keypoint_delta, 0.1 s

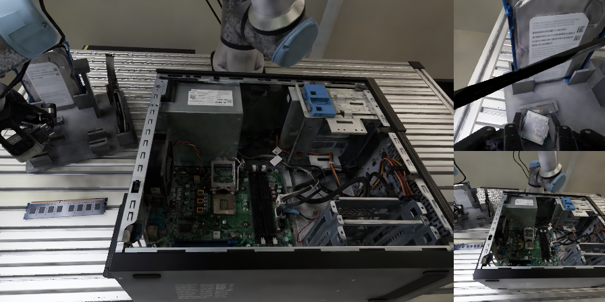R -367 431 424, -9 82 57, 99 -1 17, 37. Camera 469, 5 76 65, 100 -7 0

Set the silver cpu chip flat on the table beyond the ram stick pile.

R503477483535500505462501493
